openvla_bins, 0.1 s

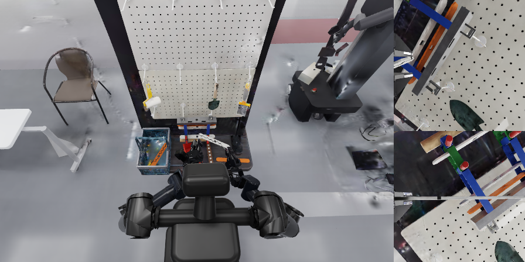R 201 118 1300, -23 -89 38, 55 -45 -70, 4. L 2 63 1156, 15 -78 60, 81 -26 -53, 21. Camera 1342, -1 -57 -82

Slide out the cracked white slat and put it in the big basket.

122 129 129 129 121 135 0 128 128 128 128 128 128 52
